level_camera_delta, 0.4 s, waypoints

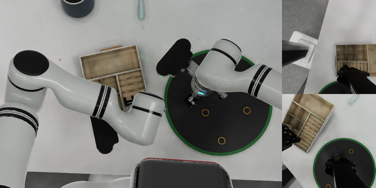R 144 1049 206, 0 100 -1, 68 0 73, 24. L -22 1021 153, -3 99 14, -22 -14 97, 1. Camera 1067, 0 98 20, 100 0 0

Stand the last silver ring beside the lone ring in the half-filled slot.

R501503500500500500499 L500503501500500500499
